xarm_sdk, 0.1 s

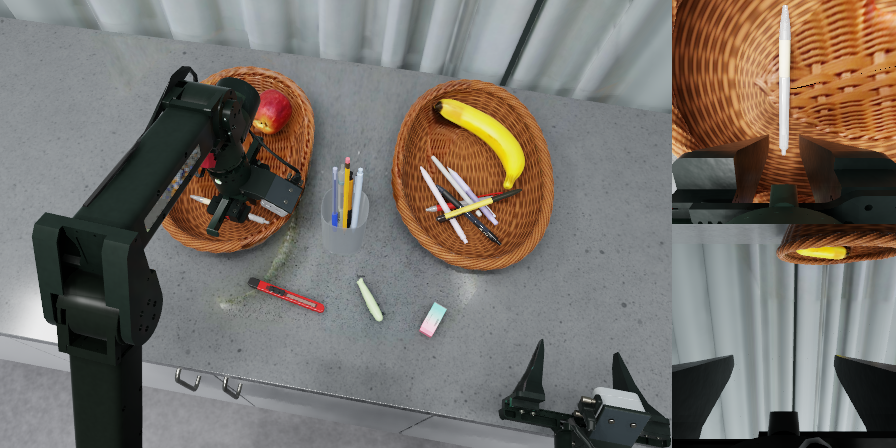R 245 -256 174, 100 -4 -6, 4 100 0, 84. L 443 196 45, -2 -8 -100, 98 -22 0, 28. Camera 93 10 775, 42 5 -90, 14 -99 1
right.set_servo_cartesian([244.8, -256.4, 174.3, -179.2, 86.6, 178.2])
right.set_gripper_position(850)
left.set_servo_cartesian([443.0, 196.2, 44.9, -179.8, 5.0, 77.6])
left.set_gripper_position(287)

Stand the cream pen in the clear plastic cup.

right.set_servo_cartesian([244.8, -256.5, 174.4, -178.7, 86.6, 178.7])
left.set_servo_cartesian([444.2, 195.3, 39.6, -179.8, 5.1, 77.5])
left.set_gripper_position(295)
